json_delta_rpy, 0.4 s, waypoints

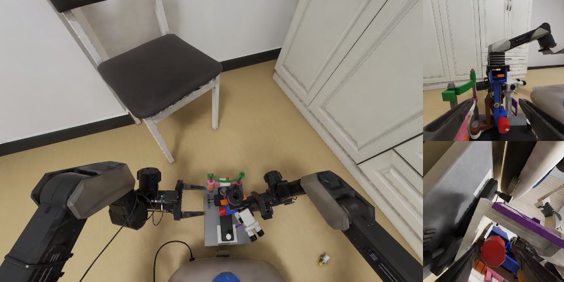R 324 -68 159, -20 97 -12, -51 0 86, 50. L 328 71 276, 0 -99 -15, -100 0 0, 70. Camera 230 40 823, 51 0 -86, -1 -100 0

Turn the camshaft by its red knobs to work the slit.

{"right": {"position": {"x": -1.0, "y": -0.2, "z": -1.0}, "rotation": {"roll": -0.2, "pitch": 0.2, "yaw": 0.0}, "grip": 0.25}, "left": {"position": {"x": -0.5, "y": -2.4, "z": 0.6}, "rotation": {"roll": -0.1, "pitch": -0.1, "yaw": -0.1}}}
